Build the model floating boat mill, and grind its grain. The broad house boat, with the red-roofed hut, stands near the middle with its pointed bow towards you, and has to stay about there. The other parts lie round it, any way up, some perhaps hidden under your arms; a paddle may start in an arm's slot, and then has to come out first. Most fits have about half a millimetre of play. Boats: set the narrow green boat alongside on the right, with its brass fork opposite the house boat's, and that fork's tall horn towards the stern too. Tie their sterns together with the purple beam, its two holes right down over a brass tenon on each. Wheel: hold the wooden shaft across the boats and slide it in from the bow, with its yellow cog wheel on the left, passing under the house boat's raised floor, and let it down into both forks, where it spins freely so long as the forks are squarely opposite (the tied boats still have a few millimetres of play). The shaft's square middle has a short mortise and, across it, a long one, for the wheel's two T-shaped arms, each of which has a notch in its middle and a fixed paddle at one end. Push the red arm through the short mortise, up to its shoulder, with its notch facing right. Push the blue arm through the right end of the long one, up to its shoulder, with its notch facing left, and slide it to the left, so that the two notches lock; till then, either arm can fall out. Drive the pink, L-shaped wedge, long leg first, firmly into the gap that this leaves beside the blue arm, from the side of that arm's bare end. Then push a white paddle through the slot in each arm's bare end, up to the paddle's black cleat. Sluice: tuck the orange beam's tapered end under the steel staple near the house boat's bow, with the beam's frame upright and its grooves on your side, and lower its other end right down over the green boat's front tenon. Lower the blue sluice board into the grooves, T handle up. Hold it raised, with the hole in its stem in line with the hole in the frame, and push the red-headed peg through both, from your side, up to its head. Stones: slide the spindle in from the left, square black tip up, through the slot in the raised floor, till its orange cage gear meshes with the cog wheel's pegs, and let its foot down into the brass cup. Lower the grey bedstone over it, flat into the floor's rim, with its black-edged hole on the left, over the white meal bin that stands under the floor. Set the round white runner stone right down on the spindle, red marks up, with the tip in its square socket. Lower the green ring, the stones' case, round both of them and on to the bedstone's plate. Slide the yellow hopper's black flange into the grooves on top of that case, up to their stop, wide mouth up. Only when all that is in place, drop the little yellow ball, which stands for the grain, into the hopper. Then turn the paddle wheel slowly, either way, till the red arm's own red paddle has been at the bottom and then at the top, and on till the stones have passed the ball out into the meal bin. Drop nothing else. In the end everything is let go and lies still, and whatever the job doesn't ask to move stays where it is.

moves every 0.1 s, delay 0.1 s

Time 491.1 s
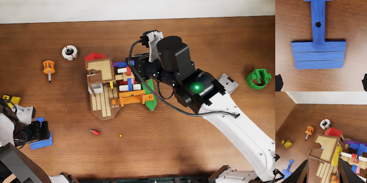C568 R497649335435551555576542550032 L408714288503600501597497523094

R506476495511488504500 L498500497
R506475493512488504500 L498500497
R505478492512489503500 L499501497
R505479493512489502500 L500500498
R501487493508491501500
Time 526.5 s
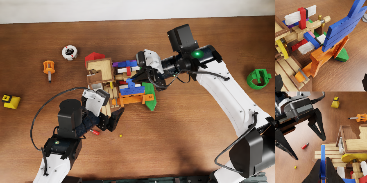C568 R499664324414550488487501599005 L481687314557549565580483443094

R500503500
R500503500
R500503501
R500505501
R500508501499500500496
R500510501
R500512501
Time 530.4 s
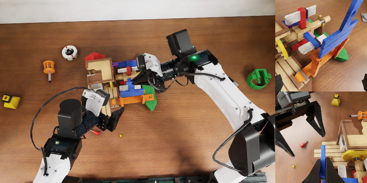C568 R499670325414550488487502599005 L481687314557549565580483443094

hold
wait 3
R499501499501499500509
R499502499
R499502499
R499502499
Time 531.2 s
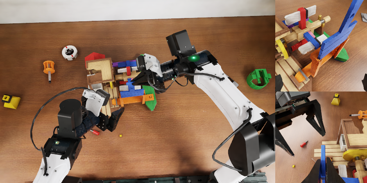C568 R498671325414550488487502599006 L481687314557549565580483443094

hold
hold
hold
R500503500
R501506501500500501500
R501508502500500502500
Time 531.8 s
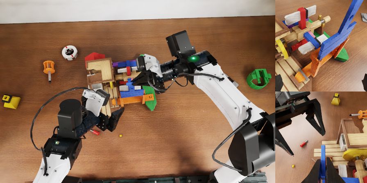C568 R498672325414549488487502599006 L481687314557549565580483443094

R501506501
R501507500
R500507500
R500509500
R500507501
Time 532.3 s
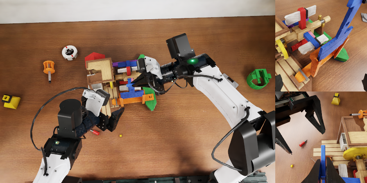C568 R498674325413548488487501599006 L481687314557549565580483443094

R500508501
R500508501
R500509500
R500507500
R500507500
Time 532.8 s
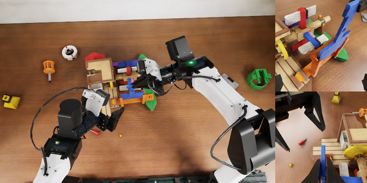C568 R498677325413548488487501599006 L481687314557549565580483443094

R500508500
R500509500
R500508500
R500508500
R500508500
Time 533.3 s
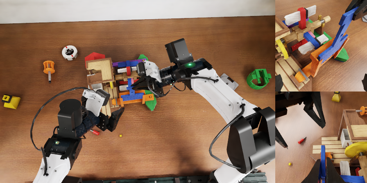C568 R498680325413548488487501599006 L481687314557549565580483443094

R500509501
R500507501
R500508500
R500508500
R500510500
